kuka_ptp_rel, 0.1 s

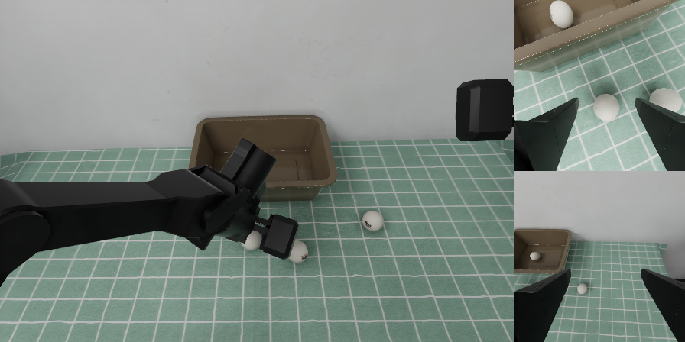R joints 1 70 75 -45 -1 1, 353 -286 306, 76 3 -65, 3 -100 -2, 86. L joints -39 108 66 -19 -8 -13, 355 39 64, 46 -20 -87, -41 -91 -1, 69. Camera 25 15 559, 69 2 -73, -1 -100 -3

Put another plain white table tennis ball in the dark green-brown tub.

L: PTP_REL {A1 0.02, A2 1.51, A3 -1.31, A4 2.75, A5 0.06, A6 0.09}
L: GRIP(60.4)
